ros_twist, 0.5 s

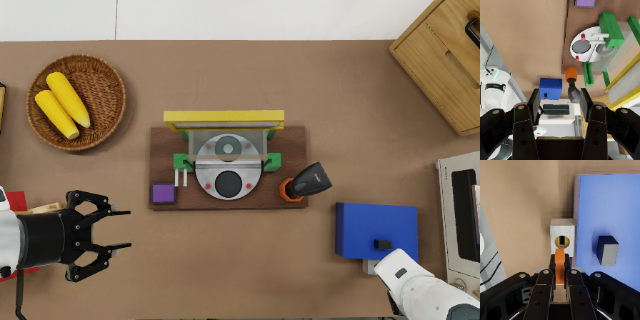R 303 -331 110, -1 -15 -99, 100 -9 0, 11. L 437 225 311, 3 -60 -80, 100 5 0, 53. Camera 484 11 870, 13 1 -99, -1 -100 -1

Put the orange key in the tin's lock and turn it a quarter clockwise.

right_twist: {linear: {x: 0.004, y: 0.002, z: -0.034}, angular: {x: 0.01, y: -0.01, z: 0.00}}
right_gripper: {position: 0.000}
left_twist: {linear: {x: 0.000, y: 0.000, z: 0.000}, angular: {x: 0.00, y: 0.00, z: 0.00}}
left_gripper: {position: 0.054}
